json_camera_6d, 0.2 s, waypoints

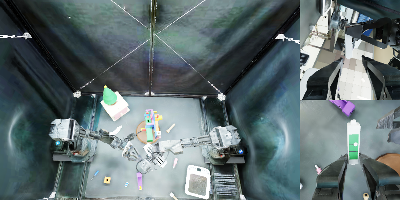R 7 361 1022, -25 59 77, -70 -66 27, 17. L -60 352 1007, 86 49 -14, 24 -63 -73, 30. Camera 1256, 2 -44 -90
{"right": {"position": [0.007, 0.361, 1.022], "rotation": [-0.665, 0.475, -0.576, -0.704, -0.657, 0.271], "gripper": 0.017}, "left": {"position": [-0.060, 0.352, 1.007], "rotation": [0.446, -0.599, 0.665, 0.243, -0.634, -0.734], "gripper": 0.030}}

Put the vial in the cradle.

{"right": {"position": [0.004, 0.359, 1.012], "rotation": [-0.657, 0.463, -0.595, -0.703, -0.662, 0.261], "gripper": 0.000}, "left": {"position": [-0.059, 0.355, 1.005], "rotation": [0.461, -0.595, 0.659, 0.240, -0.631, -0.738], "gripper": 0.030}}
